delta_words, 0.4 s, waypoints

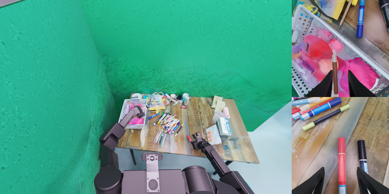R 376 1097 510, -22 71 67, 95 0 32, 51. L -77 1018 759, 12 85 51, 51 39 -77, 24. Camera 1171, -2 73 69, 100 3 0

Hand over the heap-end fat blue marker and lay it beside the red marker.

R right 0 tipaway 0 open 1 L right 100 down 10 away 11 tipaway 15 cw 4 tipleft 7 open 2
